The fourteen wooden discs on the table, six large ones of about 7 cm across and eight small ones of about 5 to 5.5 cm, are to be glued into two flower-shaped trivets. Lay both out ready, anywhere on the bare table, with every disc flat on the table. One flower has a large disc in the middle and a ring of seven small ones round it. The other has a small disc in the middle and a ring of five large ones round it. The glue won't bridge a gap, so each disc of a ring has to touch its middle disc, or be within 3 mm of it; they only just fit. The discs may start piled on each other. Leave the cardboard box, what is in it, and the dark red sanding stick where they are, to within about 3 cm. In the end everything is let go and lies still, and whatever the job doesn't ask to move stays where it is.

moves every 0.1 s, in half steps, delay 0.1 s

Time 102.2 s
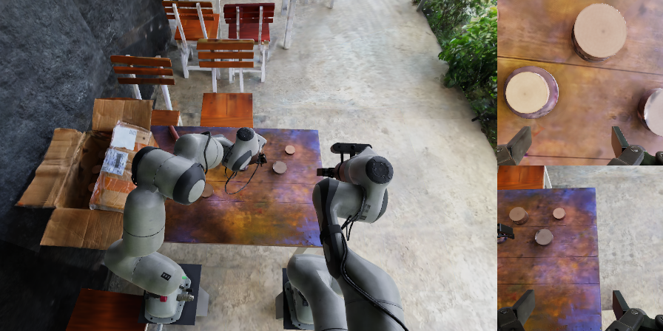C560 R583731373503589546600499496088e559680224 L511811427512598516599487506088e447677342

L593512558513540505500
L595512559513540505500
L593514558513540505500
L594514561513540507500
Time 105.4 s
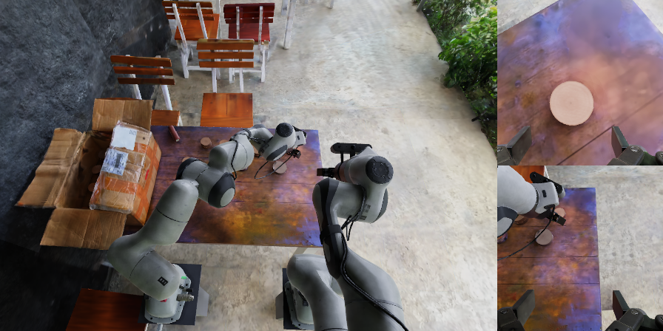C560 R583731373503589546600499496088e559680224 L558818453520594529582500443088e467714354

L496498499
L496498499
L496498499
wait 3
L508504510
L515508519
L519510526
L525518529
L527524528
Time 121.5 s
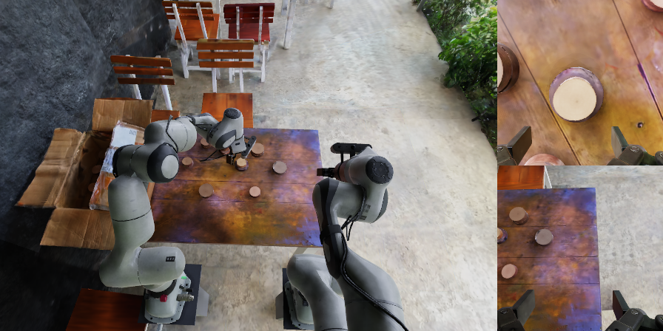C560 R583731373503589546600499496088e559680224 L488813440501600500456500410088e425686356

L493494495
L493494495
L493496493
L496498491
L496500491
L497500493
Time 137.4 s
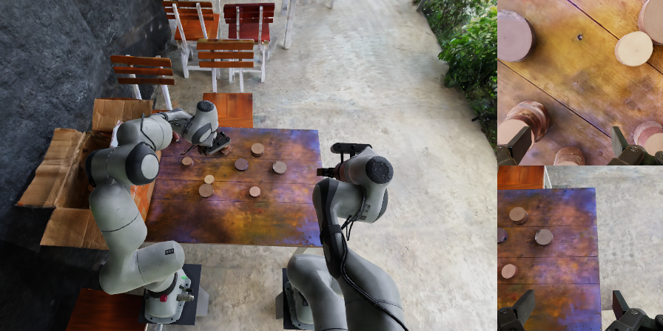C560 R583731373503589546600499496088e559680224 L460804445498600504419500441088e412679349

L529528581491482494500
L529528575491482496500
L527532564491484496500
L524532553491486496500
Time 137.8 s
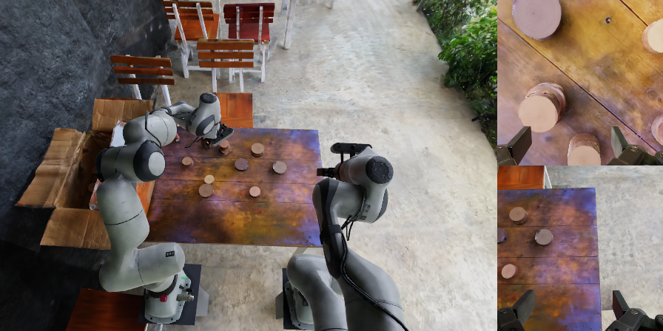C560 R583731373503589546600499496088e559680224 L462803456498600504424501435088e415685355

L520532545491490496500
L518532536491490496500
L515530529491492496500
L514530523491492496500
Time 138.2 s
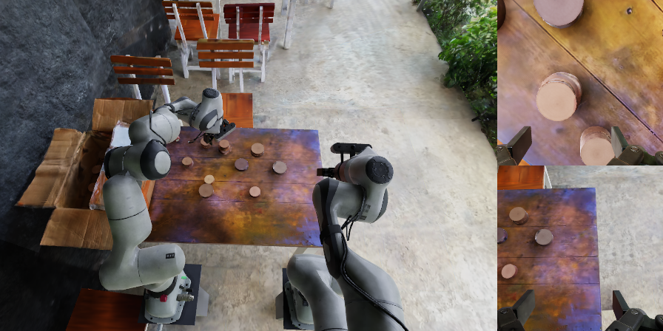C560 R583731373503589546600499496088e559680224 L464804462498600504427501432088e417690359

L512530521491492496500
L512530521491492496500
L511530518491494496500
L510532512491496496500
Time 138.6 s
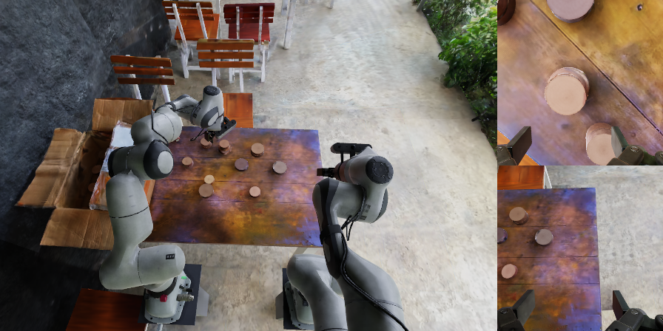C560 R583731373503589546600499496088e559680224 L465804465498600503429501430088e418693360

L509532506491496496500
L508532501491498496500
L508532500493498497500
L507530497493498497500
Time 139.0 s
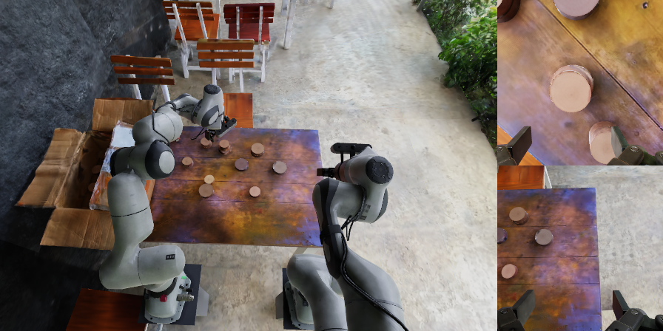C560 R583731373503589546600499496088e559680224 L465804467498600503429501429088e419694362

L508526500493498497500
L506518501
L503508505
L499500504
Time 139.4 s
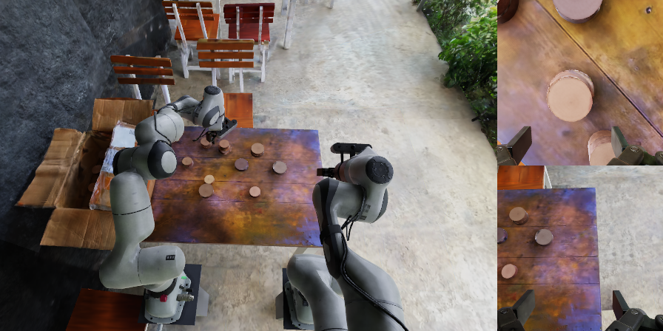C560 R583731373503589546600499496088e559680224 L466808466500600499431499428088e420697363

L498494502
L496494499
L496494497
L497496495
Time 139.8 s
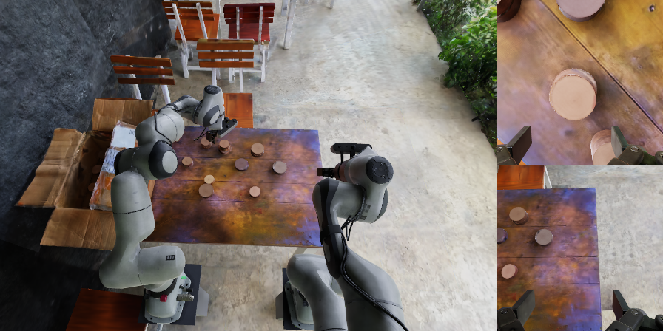C560 R583731373503589546600499496088e559680224 L466808467500600499431500428088e420698364

L499496496
L497498495
L497498495
L497498495
L497498495
L509502485
L519508477
L521510474
L524512472
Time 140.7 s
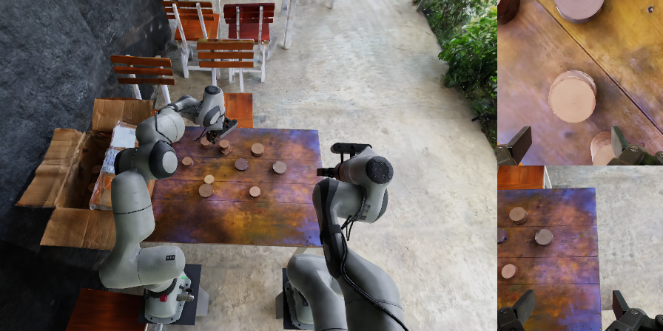C560 R583731373503589546600499496088e559680224 L467809466500600499430499429088e420698364

L521512477
L518510481
L517510485506496499500
L512508490506496501500
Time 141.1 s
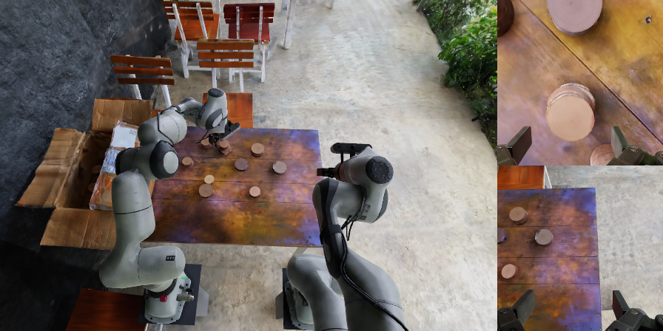C560 R583731373503589546600499496088e559680224 L470811463500600497428498430088e421698363

L510508490506494501500
L510510492506494501500
L509510494506494501500
L507508495506496501500
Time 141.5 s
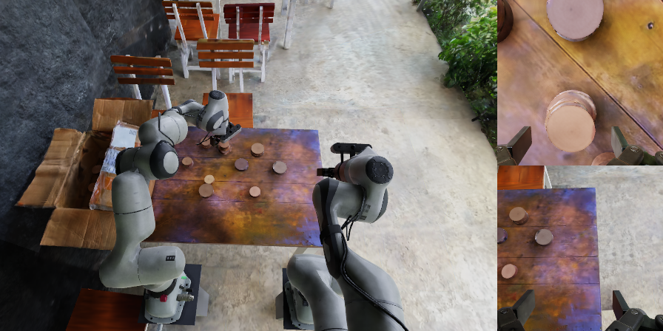C560 R583731373503589546600499496088e559680224 L472812461500600497429498430088e421698363

L504504499506496501500
L502502500506496501500
L502500502506494501500
L502500502506496501500
L502500502506496501460
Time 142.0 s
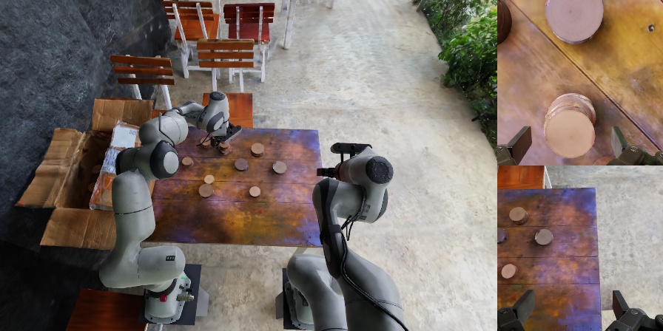C560 R583731373503589546600499496088e559680224 L472813461501600497429498430088e421698363

L500500500506496503460
L498500498504498503460
L496498499504498503460
L496498501502500502460
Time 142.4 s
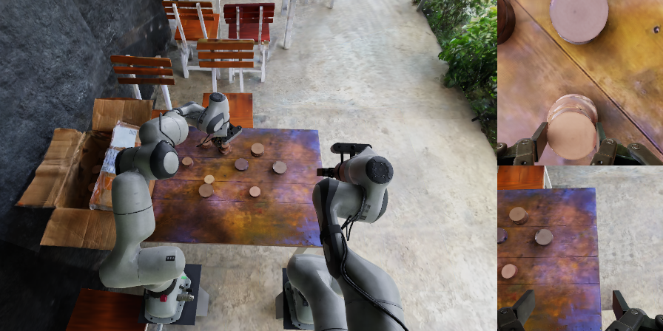C560 R583731373503589546600499496088e559680224 L472813461501600499430500428054e421697363

L498498502502500502460
L498500502500500502460
L500502502500500500460
hold
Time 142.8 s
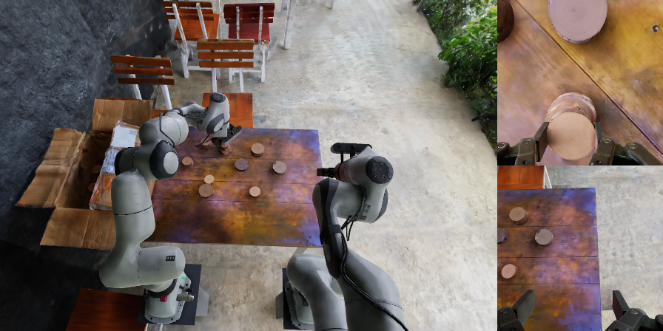C560 R583731373503589546600499496088e559680224 L472813461500600500430500428053e421696362

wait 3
L502490500
L500478500
L492462488500496500490
L484450477500492500490
L467458449498488500490
L451472424496484499490
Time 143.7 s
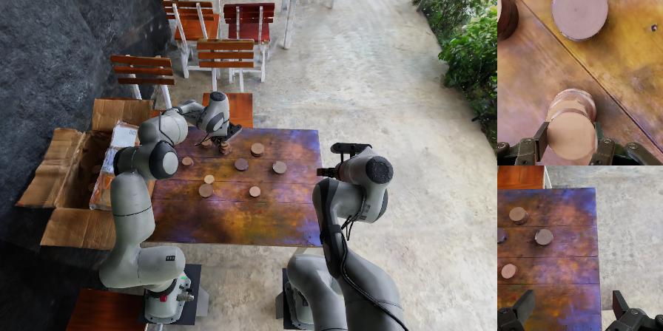C560 R583731373503589546600499496088e559680224 L470809461498600502432500427053e420692360

L446488410496482497490
L445498402497480493490
L446502398497480493490
L446502396497480493490
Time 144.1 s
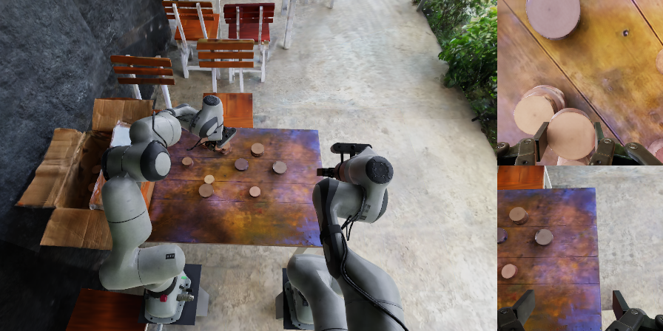C560 R583731373503589546600499496088e559680224 L463808452497600501438499422053e417685355

L464496420497486493490
L466494422499484496490
L466494422499484496490
L461496415499480494490
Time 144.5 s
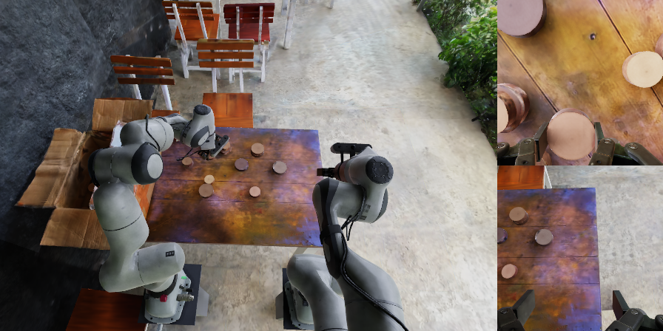C560 R583731373503589546600499496088e559680224 L454810440497600500444499417053e414678349

L470494431499486494490
L464494430501484496490
L461494427501484496490
L458496421501480496490
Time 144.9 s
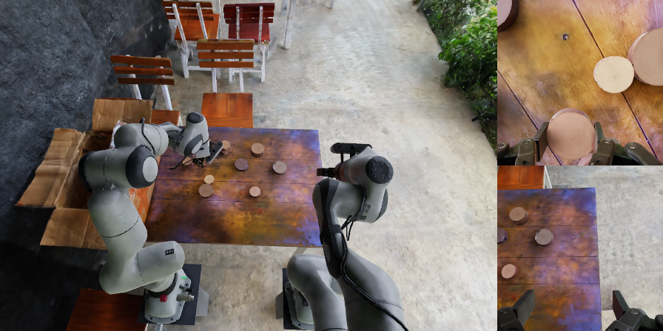C560 R583731373503589546600499496088e559680224 L448812431498600499450499413053e412673343

L468494435501484496490
L464494434501484496490
L464496434503484496490
L462498434503482496490
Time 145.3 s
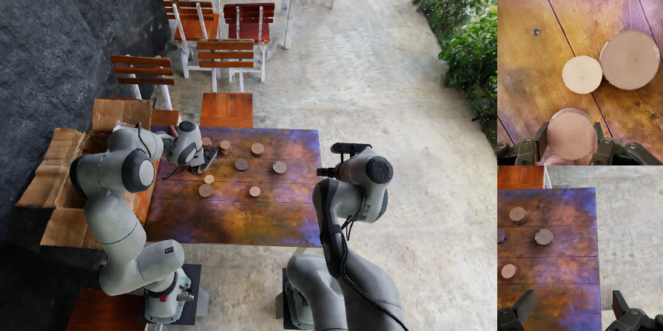C560 R583731373503589546600499496088e559680224 L442813421499600499457498410053e412668338

L473496450502486498490
L481506462502490498490
L492512476502492498490
L499520484502492498490
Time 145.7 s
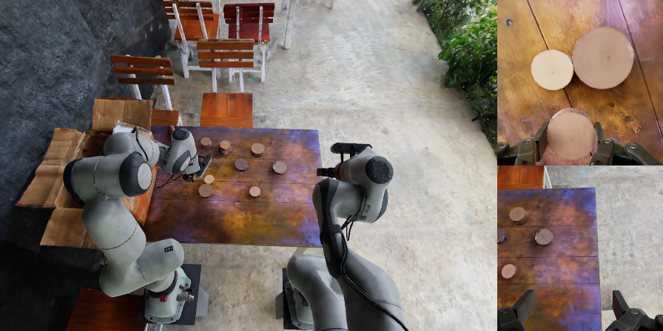C560 R583731373503589546600499496088e559680224 L436816412499600499464499407053e411666334

L501516492
L509516498
L516516503
L521518506
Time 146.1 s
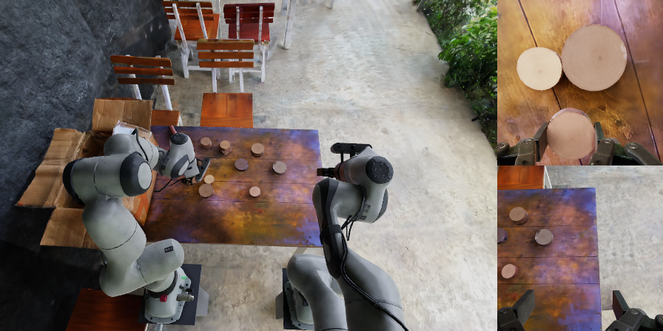C560 R583731373503589546600499496088e559680224 L435818410499600499466499406053e411666334

L523520506
L525522507
L528522505
L527520507
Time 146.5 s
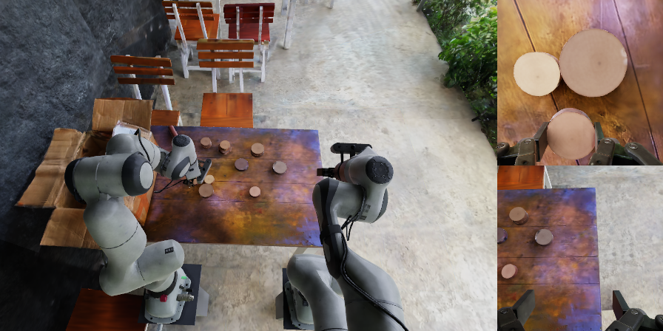C560 R583731373503589546600499496088e559680224 L437819409498600500466499406053e412666334

L523516508
L519514510
L514510511
L512510512
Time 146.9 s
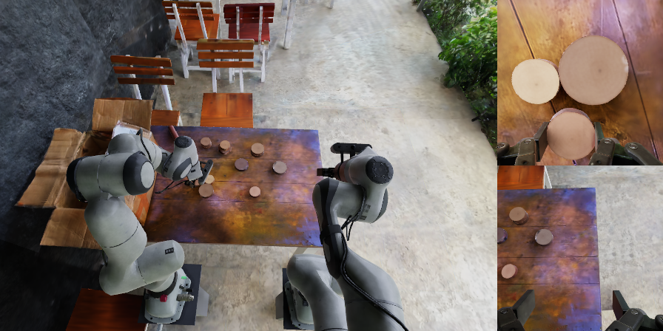C560 R583731373503589546600499496088e559680224 L438820408498600499466499406053e412667335

L512510512
L512510512
L512510510
L510508510
L506504511
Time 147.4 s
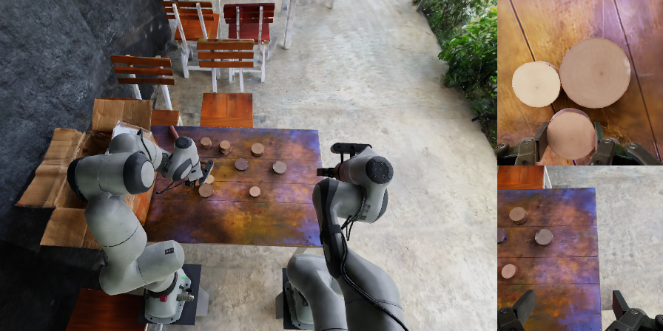C560 R583731373503589546600499496088e559680224 L439821408499600500466500406053e412667336

L502500511
L499498508
L497498504
hold
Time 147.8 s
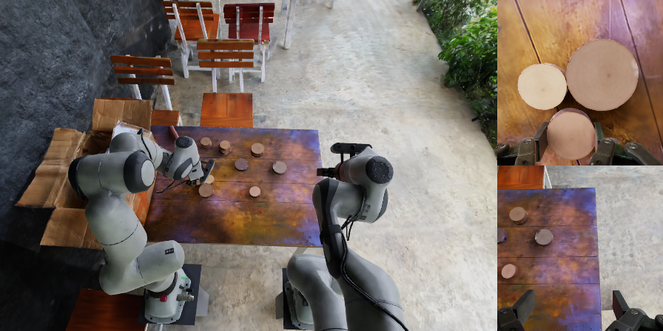C560 R583731373503589546600499496088e559680224 L440822410500600500466500406053e412668337

L498498498
L499498496
L499498496
L499498496
L499498496
L499498496
L499498496
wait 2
